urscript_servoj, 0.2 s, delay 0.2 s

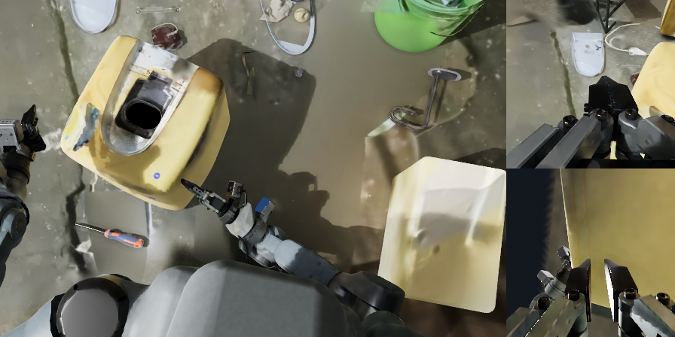R joints -47 83 -52 49 109 -2 -71, 276 232 276, 30 84 45, 15 42 -89, 13. L joints 149 -45 -85 -122 -72 -2 -7, 337 568 433, 88 24 -42, 26 -97 0, 0. Camera 104 17 1443, 20 5 -98, 23 -97 0
servoj([-0.8258, 1.4476, -0.9147, 0.8605, 1.8979, -0.0368, -1.2344]) # right
rq_move(222) # right
servoj([2.6027, -0.7784, -1.4834, -2.1209, -1.2609, -0.0420, -0.1301]) # left
rq_move(255) # left

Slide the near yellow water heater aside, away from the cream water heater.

servoj([-0.8251, 1.4599, -0.9153, 0.8822, 1.8967, -0.0267, -1.2090]) # right
rq_move(217) # right
